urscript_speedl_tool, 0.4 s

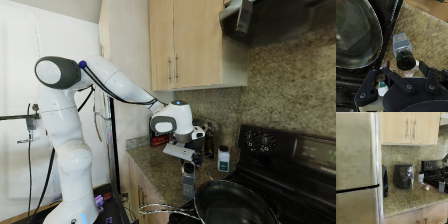R 104 359 569, 17 96 23, -79 0 61, 79. Camera 530, 0 14 99, 100 2 0

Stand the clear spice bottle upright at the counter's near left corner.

speedl(in_tool([0.001, 0.001, 0.017, 0.00, 0.00, 0.00]), a=5)
rq_move(29)
